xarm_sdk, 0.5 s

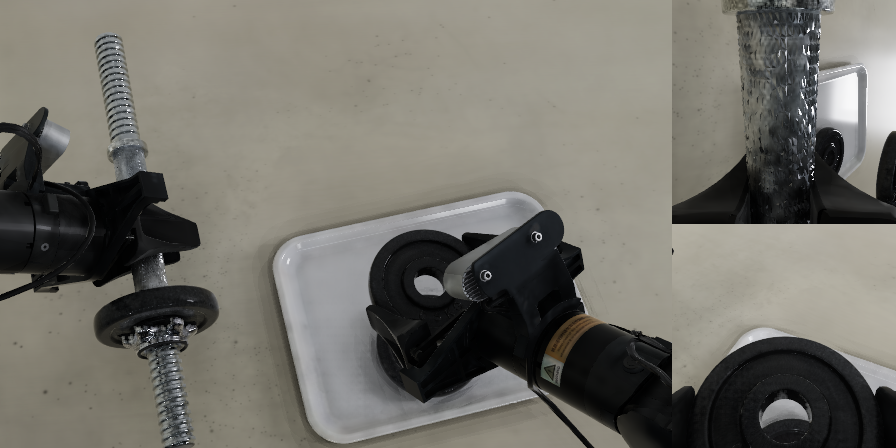R 278 -79 115, 66 53 -54, 59 -81 -8, 95. L 335 122 109, 24 -71 -66, 4 -67 74, 21. Camera 9 15 707, 48 -4 -87, -7 -100 0
right.set_servo_cartesian([278.3, -78.8, 115.0, -171.9, -57.2, 29.2])
right.set_gripper_position(815)
left.set_servo_cartesian([334.6, 122.0, 108.6, 131.7, -7.5, 12.0])
left.set_gripper_position(176)

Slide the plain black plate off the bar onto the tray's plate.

right.set_servo_cartesian([261.1, -90.4, 40.0, -179.6, -52.9, 37.2])
right.set_gripper_position(684)
left.set_servo_cartesian([345.0, 118.7, 102.3, 129.6, 10.4, 28.8])
left.set_gripper_position(0)
